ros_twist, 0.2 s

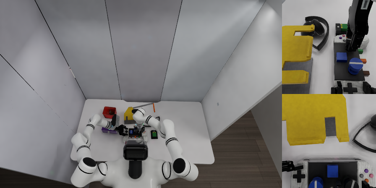R 364 -27 83, 0 0 -100, 0 -100 0, 45. L 372 89 63, 1 -67 -74, -100 -2 0, 46. Camera -121 -16 1337, 57 -2 -82, -1 -100 1

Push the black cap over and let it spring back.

right_twist: {linear: {x: 0.000, y: 0.002, z: 0.001}, angular: {x: 0.00, y: 0.00, z: 0.00}}
right_gripper: {position: 0.044}
left_twist: {linear: {x: 0.000, y: 0.000, z: -0.003}, angular: {x: 0.00, y: 0.00, z: 0.00}}
left_gripper: {position: 0.046}
